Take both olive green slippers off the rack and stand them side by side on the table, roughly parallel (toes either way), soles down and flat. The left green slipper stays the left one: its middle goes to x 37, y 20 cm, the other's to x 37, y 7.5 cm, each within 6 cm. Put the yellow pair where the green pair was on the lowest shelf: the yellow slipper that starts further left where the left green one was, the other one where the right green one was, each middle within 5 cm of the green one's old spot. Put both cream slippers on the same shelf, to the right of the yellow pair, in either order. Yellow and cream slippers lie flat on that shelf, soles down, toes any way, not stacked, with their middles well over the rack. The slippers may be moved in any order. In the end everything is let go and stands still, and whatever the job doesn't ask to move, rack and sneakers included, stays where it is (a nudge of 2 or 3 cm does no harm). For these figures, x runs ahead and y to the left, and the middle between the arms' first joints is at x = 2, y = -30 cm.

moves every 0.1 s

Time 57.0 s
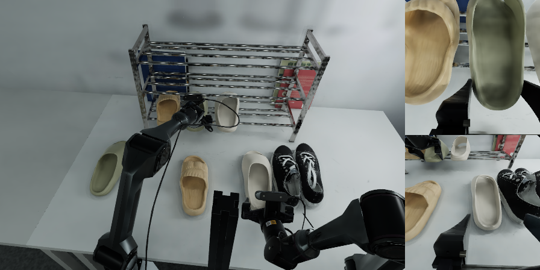C546 R549679350507550586600499492100 L492679440500580560600502498084

L499499502500500499460
L499496501502501499490
L498494499503501499490
L497489493505503499490
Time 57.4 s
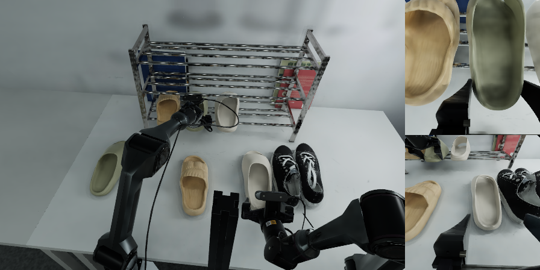C546 R549679350507550586600499492100 L491679440501580560600501497084

L495484486506505500490
L496484490505504500490
L499485497505503500490
L501488501504501500490
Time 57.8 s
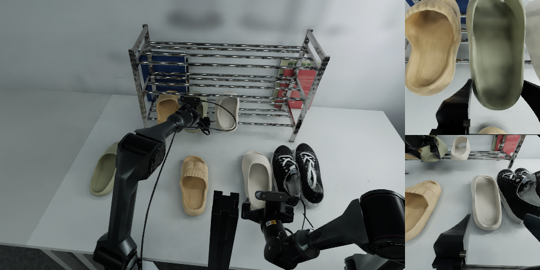C546 R549679350507550586600499492100 L490678436503579562600501494084

L501490502503501500490
L501491501503501500490
L501491501503501500490
L501493501
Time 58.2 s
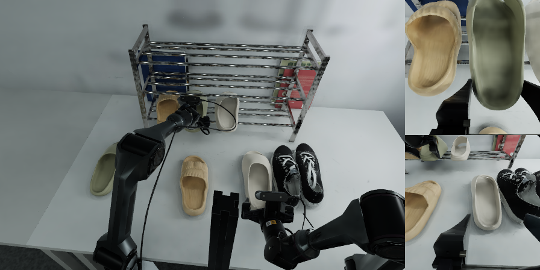C546 R549679350507550586600499492100 L490676436503578563600502493084

L501495501
L501498500
hold
hold
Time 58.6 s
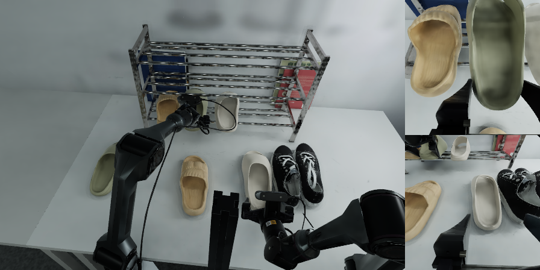C546 R549679350507550586600499492100 L490675437503577564600502493084

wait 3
L499500494500501500490
L498501487500503500490
L495502475500505501490
L494503467500506501490
